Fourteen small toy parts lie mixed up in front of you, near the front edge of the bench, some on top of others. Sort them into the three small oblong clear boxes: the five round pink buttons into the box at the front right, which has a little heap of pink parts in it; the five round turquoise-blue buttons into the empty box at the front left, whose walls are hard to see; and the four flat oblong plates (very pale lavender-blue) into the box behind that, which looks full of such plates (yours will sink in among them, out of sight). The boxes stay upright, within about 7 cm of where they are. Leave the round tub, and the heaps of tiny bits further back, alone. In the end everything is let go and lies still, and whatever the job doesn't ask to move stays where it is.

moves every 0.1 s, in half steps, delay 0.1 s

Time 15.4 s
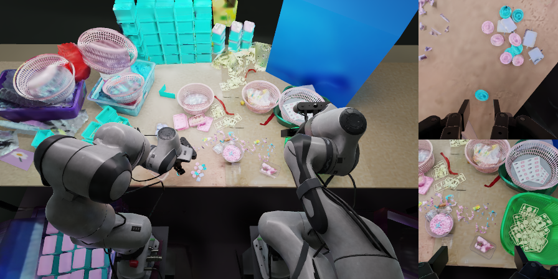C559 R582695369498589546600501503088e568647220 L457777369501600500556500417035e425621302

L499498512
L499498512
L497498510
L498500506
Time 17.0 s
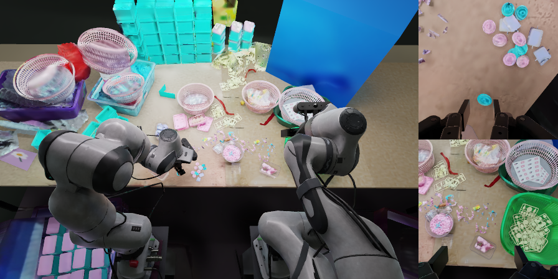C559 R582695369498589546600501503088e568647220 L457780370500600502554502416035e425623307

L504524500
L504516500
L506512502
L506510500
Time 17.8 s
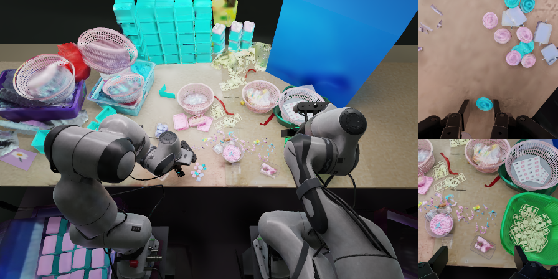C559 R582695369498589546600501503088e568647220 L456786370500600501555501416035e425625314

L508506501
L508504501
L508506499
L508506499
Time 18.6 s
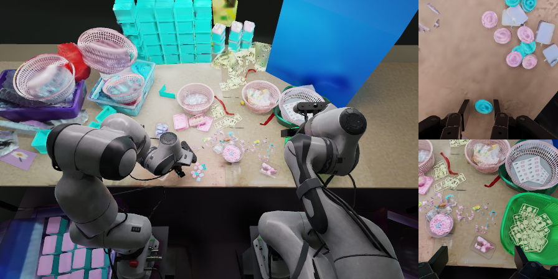C559 R582695369498589546600501503088e568647220 L456787370500600501555501416035e425626316

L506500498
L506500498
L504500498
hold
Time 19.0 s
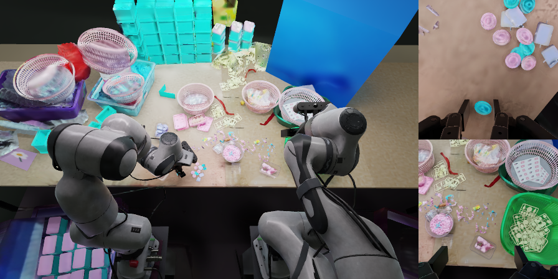C559 R582695369498589546600501503088e568647220 L457787370500600501554501416035e425626315

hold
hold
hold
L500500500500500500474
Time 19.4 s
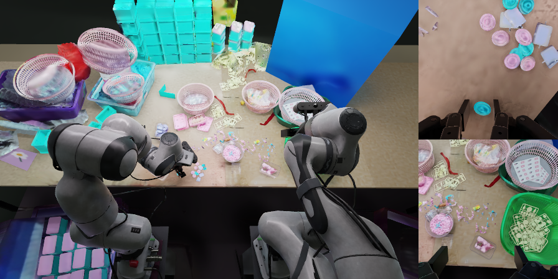C559 R582695369498589546600501503088e568647220 L457787370500600501554501416035e425626315

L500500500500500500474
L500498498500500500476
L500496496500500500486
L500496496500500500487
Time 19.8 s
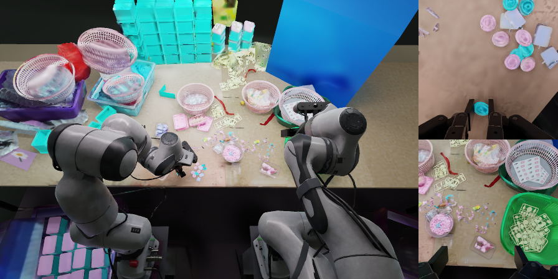C559 R582695369498589546600501503088e568647220 L457787370500600502554501416022e426626315

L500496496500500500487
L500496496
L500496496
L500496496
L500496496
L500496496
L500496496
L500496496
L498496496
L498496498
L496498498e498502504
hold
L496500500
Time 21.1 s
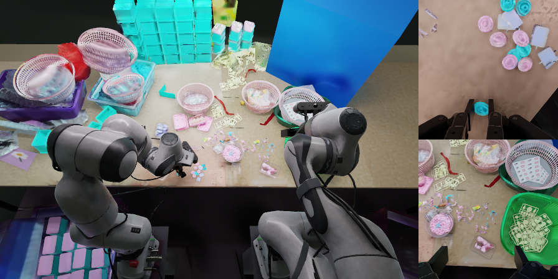C559 R582695369498589546600501503088e568647220 L458786369500600502554501416022e426626315

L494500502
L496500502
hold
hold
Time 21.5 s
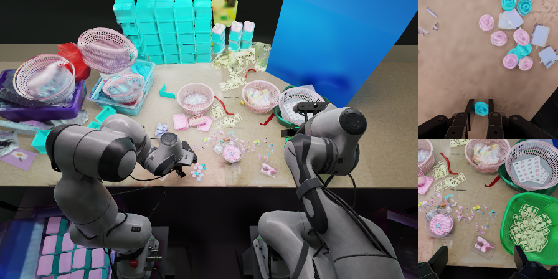C559 R582695369498589546600501503088e568647220 L457786369501600502555501416022e425625314

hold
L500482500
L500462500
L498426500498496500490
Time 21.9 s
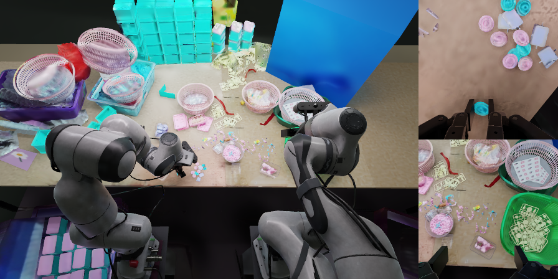C559 R582695369498589546600501503088e568647220 L458786369501600502554501416022e425625313

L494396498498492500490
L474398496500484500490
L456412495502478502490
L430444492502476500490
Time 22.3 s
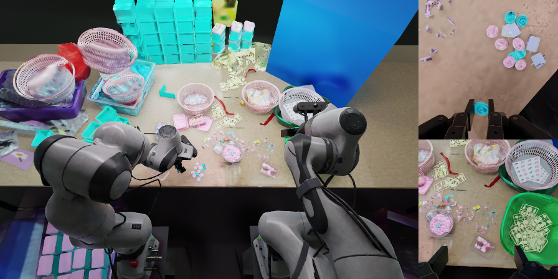C559 R582695369498589546600501503088e568647220 L457774370500600501560500420022e425621301

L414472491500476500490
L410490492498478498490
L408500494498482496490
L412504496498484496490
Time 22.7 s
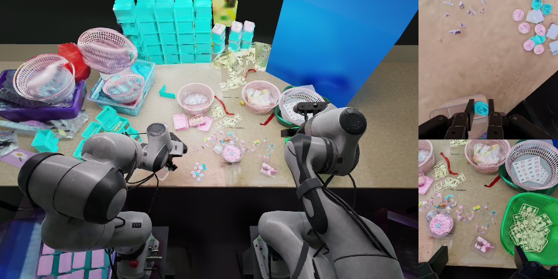C559 R582695369498589546600501503088e568647220 L444769370498600502570503429022e425619290

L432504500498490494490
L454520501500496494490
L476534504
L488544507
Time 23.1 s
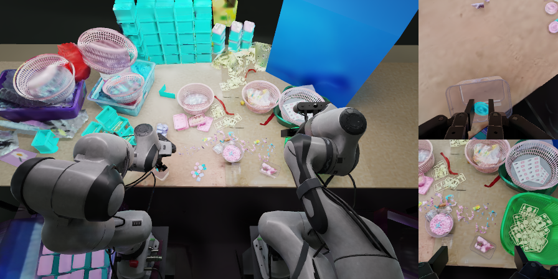C559 R582695369498589546600501503088e568647220 L433770369498600501575502434022e423619290

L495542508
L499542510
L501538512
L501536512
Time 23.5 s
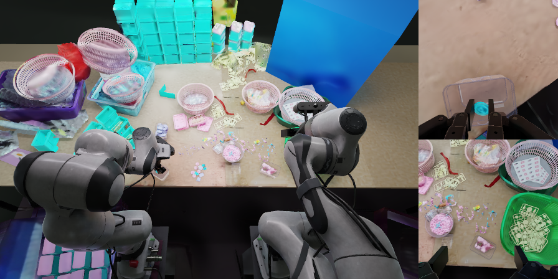C559 R582695369498589546600501503088e568647220 L432774368499600501575502434022e422619294

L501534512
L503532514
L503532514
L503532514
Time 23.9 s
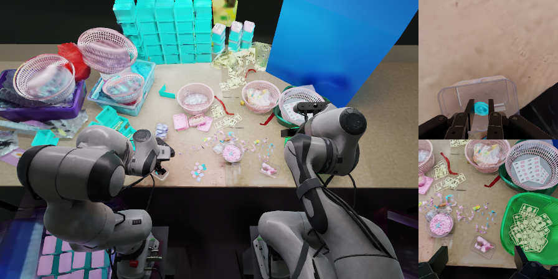C559 R582695369498589546600501503088e568647220 L432778368499600501574501433022e421620299

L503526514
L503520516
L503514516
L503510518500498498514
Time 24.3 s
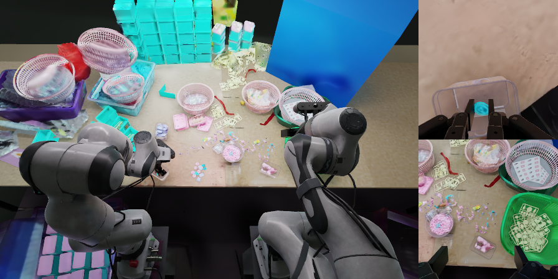C559 R582695369498589546600501503088e568647220 L432781367499600501574501433022e420621302

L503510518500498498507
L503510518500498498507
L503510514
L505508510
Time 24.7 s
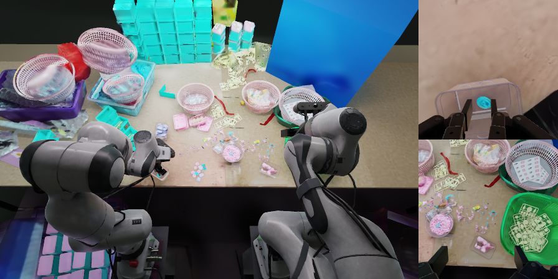C559 R582695369498589546600501503088e568647220 L431781369500600501574501433028e420621303

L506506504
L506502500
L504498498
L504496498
